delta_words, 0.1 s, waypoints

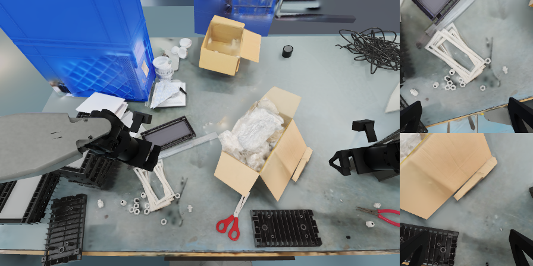R 440 548 249, -6 92 37, 99 0 16, 89. L -170 513 240, 6 98 20, 96 0 -29, 89. Base. Head 0 58. Camera 819, 0 85 53, 100 0 0

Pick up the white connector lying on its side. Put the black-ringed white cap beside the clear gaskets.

R left 1 up 4 away 4 tipaway 1 ccw 2 close 40 L right 8 down 1 near 1 cw 1 tipright 2 close 40
